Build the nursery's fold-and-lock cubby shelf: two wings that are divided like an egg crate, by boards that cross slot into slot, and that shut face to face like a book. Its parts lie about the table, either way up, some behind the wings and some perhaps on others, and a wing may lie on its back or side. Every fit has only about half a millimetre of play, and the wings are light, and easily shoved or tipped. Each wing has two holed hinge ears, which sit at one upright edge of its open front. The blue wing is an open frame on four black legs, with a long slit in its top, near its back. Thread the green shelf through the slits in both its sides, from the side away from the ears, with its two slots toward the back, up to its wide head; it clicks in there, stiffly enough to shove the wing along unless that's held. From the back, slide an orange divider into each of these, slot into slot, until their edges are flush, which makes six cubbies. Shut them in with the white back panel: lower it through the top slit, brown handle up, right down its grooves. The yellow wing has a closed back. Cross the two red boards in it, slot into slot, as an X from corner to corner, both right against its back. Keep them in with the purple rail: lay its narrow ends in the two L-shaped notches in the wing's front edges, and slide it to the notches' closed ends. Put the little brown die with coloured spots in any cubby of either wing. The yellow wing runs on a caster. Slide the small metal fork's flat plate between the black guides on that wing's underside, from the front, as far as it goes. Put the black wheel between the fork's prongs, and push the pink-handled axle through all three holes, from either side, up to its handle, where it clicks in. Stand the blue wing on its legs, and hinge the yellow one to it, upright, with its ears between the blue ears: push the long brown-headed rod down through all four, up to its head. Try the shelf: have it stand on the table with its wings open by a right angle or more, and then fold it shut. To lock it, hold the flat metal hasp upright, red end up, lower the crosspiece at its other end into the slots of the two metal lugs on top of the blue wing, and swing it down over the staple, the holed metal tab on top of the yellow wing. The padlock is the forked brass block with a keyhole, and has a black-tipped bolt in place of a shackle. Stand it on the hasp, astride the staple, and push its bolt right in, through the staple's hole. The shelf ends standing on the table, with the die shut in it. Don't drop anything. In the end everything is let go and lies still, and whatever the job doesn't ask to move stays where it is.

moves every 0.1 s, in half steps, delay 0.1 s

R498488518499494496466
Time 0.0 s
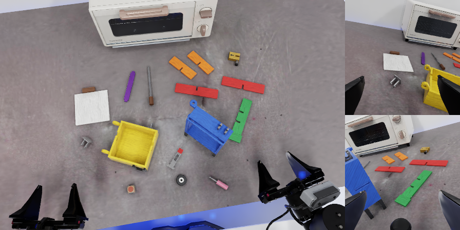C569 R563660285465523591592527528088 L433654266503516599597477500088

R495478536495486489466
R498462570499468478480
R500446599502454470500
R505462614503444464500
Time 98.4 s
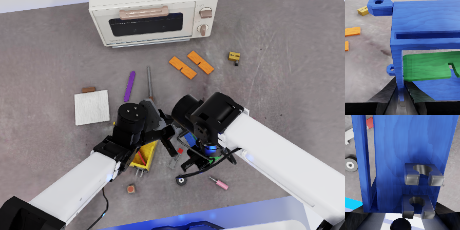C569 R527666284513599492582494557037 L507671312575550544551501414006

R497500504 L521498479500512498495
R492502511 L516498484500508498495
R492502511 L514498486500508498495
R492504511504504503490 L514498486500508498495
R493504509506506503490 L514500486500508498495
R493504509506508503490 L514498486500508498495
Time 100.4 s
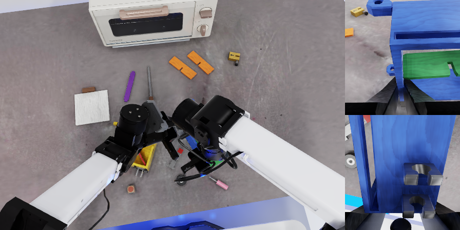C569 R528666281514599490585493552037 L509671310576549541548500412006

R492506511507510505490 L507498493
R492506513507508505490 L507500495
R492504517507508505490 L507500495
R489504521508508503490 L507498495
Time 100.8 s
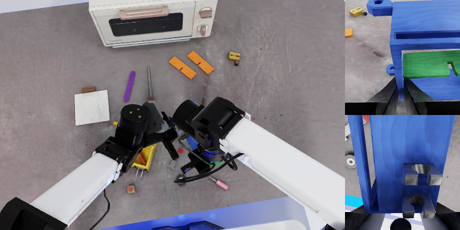C569 R528666281514599491586493550037 L509671310577550541547500412006

R489504523508508503490 L507498495
R487504524507506505490 L506498497
R486504528507506505490 L506498497
R483504532507506505490 L507498495
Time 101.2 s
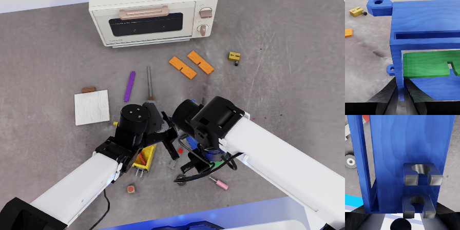C569 R528666281514598490586493550037 L509671310576550541547500412006

R481506538509506505490 L507500495
R481506538509506505490 L507500495
R480508540511506508490 L507500493
R500500500500500500490 L507500493
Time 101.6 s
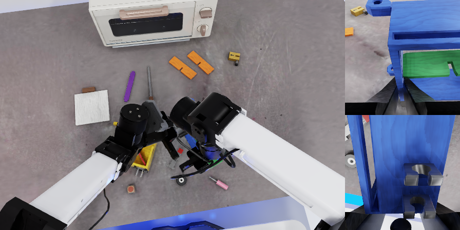C569 R527665281516598488586492550037 L508671310576550541548499412007

L509500493
L509500493
R497502504 L507500495
R497502506 L507500495
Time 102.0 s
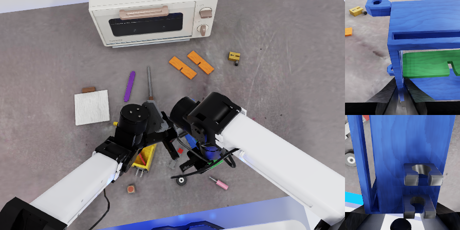C569 R528665281516598488586492550037 L509671310577550541548499412007

R497502506 L506500497
R497502504504502503490 L505500497
R500504502503506505490 L505500495
R498504502503506505490 L505500497
R497502504503504505490 L504500499
R497502506501504504490
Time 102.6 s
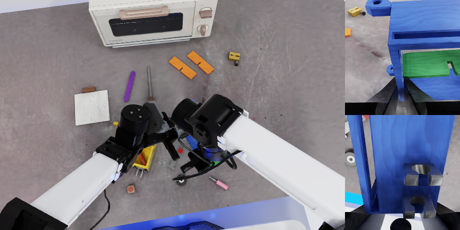C569 R528665280515598488586493550037 L509671309577550540547499412007

R495500505
R495500505
R495500505
R495500505
R495500505
R495502505501504504490
R497502504503506505490
R495502503503506505490
R495502505503508506490
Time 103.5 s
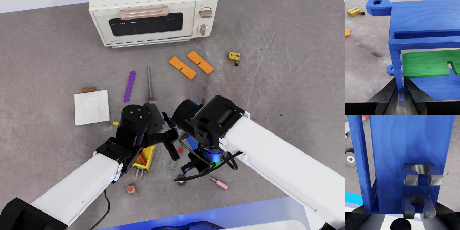C569 R528665280515598488587493549037 L510671309577550540546499411007

R493502509503508505490
R492500513503506505490
R490500515503506505490
R489500519503506505490
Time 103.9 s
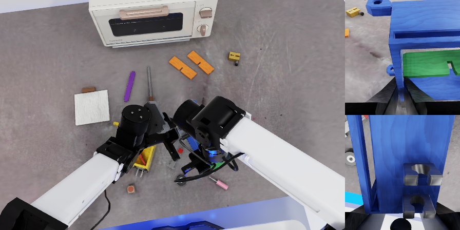C569 R528665280514598488587493549037 L510671309577550540546499411006

R487502522503506505490
R486502528503506505490
R486504528505506505490
R484506530507506507490
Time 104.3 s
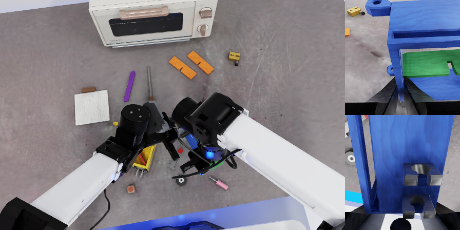C569 R528664280515598486587493549037 L509671309577550540547498412007

R483506534507506507490
R483508536509506507490
R500500500500500500490 L504500499
L505498497
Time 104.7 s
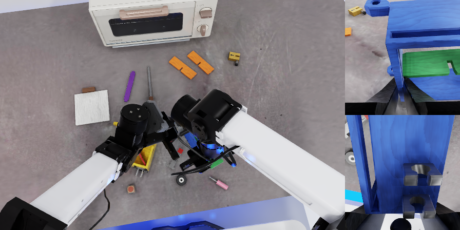C569 R528664281515598485587494549037 L509672310577550540547498412007

L505500497
L505500497
R500502500502502502490 L504500499
R502502498503504505490 L504498499
R500502500503504505490
hold
